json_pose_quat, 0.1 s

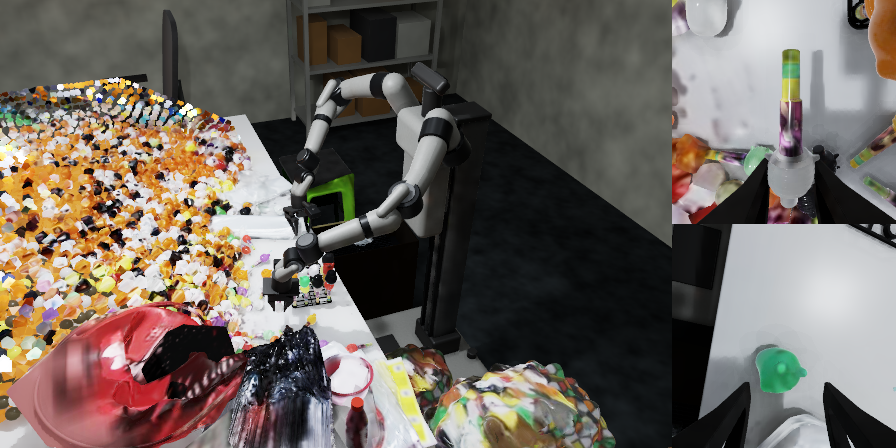R 372 -141 56, 3 27 -96, 97 22 10, 45. L 563 233 78, 8 -11 -99, -96 27 -11, 25. Camera 868 1480 1242, -30 -77 -56, -93 36 0
{"right": {"position": [0.372, -0.141, 0.056], "rotation": [0.071, -0.614, -0.777, -0.118], "gripper": 0.045}, "left": {"position": [0.563, 0.233, 0.078], "rotation": [0.001, 0.602, -0.796, 0.069], "gripper": 0.025}}

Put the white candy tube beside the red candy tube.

{"right": {"position": [0.371, -0.164, 0.072], "rotation": [0.073, -0.616, -0.776, -0.116], "gripper": 0.046}, "left": {"position": [0.540, 0.254, 0.082], "rotation": [0.009, 0.534, -0.843, 0.057], "gripper": 0.000}}
